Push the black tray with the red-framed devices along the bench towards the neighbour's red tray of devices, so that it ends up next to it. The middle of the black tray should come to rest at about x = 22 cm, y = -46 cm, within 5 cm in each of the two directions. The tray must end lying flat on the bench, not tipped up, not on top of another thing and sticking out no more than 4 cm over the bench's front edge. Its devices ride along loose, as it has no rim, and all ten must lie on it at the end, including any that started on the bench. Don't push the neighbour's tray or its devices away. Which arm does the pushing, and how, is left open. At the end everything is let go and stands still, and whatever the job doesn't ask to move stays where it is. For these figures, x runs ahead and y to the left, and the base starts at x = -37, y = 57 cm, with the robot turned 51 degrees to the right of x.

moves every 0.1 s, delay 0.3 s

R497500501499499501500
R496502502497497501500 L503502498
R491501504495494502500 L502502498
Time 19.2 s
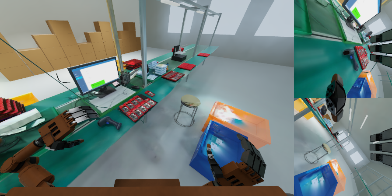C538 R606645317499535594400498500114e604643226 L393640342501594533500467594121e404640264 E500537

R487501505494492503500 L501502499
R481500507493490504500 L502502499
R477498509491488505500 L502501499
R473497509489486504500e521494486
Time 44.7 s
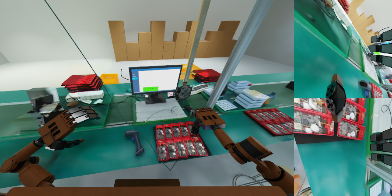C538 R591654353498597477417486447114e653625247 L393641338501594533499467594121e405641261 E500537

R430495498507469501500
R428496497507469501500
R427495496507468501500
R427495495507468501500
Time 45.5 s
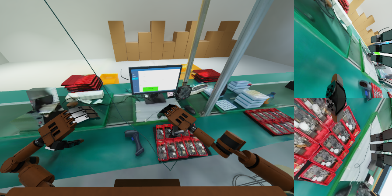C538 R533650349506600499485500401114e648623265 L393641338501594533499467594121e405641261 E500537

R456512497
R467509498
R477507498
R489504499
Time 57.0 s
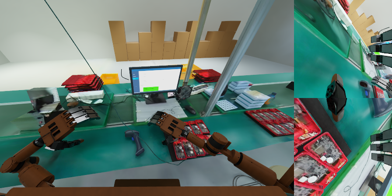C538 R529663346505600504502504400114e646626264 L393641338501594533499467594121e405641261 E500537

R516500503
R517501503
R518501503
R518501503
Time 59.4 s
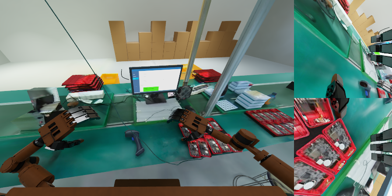C538 R568663352503600503502503400114e660619250 L393641338501594533499467594121e405641261 E500537

R519501503
R519501504
R518500504
R518500504
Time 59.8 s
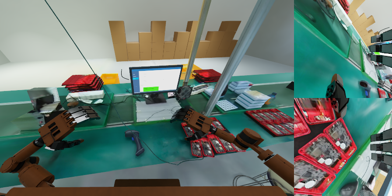C538 R575663354503600503501503400114e661617249 L393641338501594533499467594121e405641261 E500537

R516501503
R514501503
R508501502
R504501502
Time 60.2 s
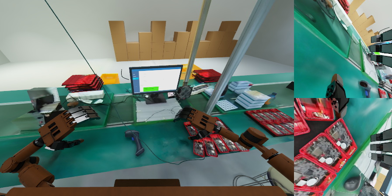C538 R582663355503600503501503400114e662616248 L393641338501594533499467594121e405641261 E500537

R502501501
R502501501
R502501501
hold
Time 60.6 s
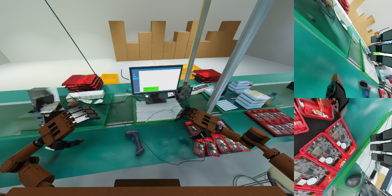C538 R583662355503600503501503400114e663615248 L393641338501594533499467594121e405641261 E500537

R502501501
R502501501
R489495499
R477489497
R463484486
R451480474
R460486454
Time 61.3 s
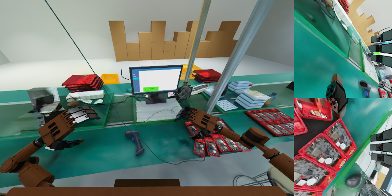C538 R581662355505600503500504400114e663615247 L393641338501594533499467594121e405641261 E500537

R476497439
R492511450
R502518469
R510514486
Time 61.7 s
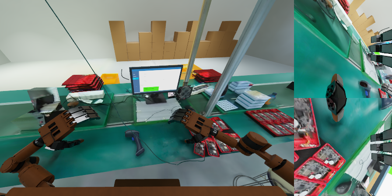C538 R565656337506600505500505400114e664614241 L393641338501594533499467594121e405641261 E500537

R515508496
R517504501
R518501502
R517499502
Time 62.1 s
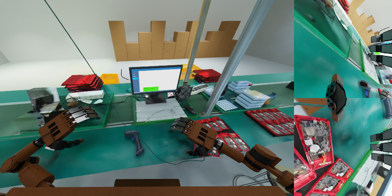C538 R567661329505600504501504400114e665613231 L393641338501594533499467594121e405641261 E500537

R518499502
R518499503e501497495
R518500502e500498495
R519500502
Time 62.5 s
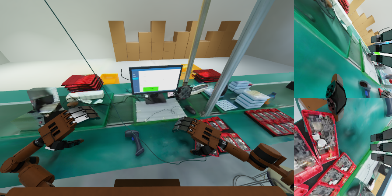C538 R575661331505600504501504400114e666612229 L393641338501594533499467594121e405641261 E500537

R519499503
R520499503
R520500502
R520500502
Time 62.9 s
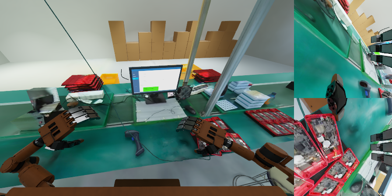C538 R582661332505600504501504400114e667610228 L393641338501594533499467594121e405641261 E500537

R519499503
R515499502
R510500501
R505500501
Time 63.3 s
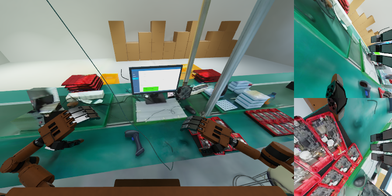C538 R590660333504600503501503400114e669608227 L393641338501594533499467594121e405641261 E500537

hold
hold
hold
hold
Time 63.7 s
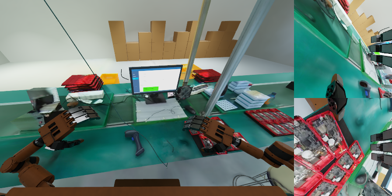C538 R592660333504600503501503400114e670606227 L393641338501594533499467594121e405641261 E500537

R492492499501499499500
R485484498
R479488523
R476495550
R475496563501499500500
R473495561
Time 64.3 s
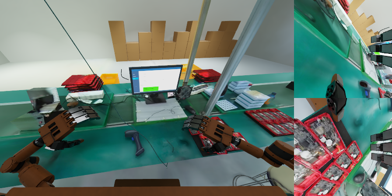C538 R588657335505600503501503400114e668608232 L394641339501594533499467594121e405641261 E500537

R473495561
R473496560
R483505545
R492513529
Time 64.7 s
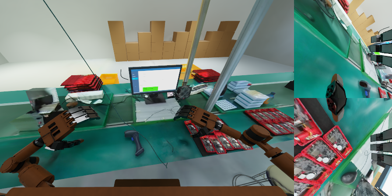C538 R578656361505600504502504400114e660616253 L393641338501594533499467594121e405641261 E500537

R504512514
R513508505
R518503501
R520500502
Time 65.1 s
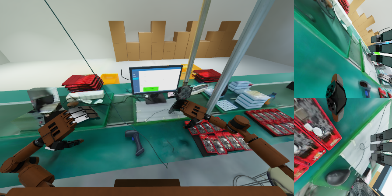C538 R575661375506600504502504400114e653619266 L393641338501594533499467594121e405641261 E500537

R522500503e500499500
R522499504
R516500502
R509500500
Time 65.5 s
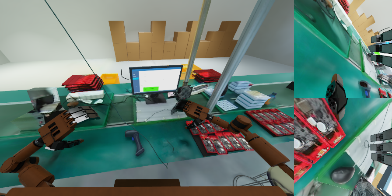C538 R582660376505600504503504400114e653619266 L393641338501594533499467594121e405641261 E500537

R495492499
R485484498
R481489482
R480496466
